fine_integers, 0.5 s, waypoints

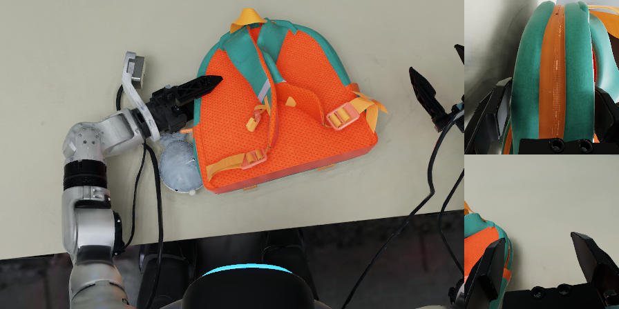R 356 -254 214, 86 45 -24, 46 -89 -1, 64. L 363 41 55, 48 -86 -17, 14 -12 98, 69. Camera 115 10 914, 17 0 -99, 1 -100 0
35568,-25422,21375,-22009,-5296,-17080,6360,36263,4147,5522,16804,4987,3283,6933

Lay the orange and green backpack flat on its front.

35572,-25423,21383,-22010,-5279,-17076,6448,35594,3392,5332,17001,4309,2609,2845
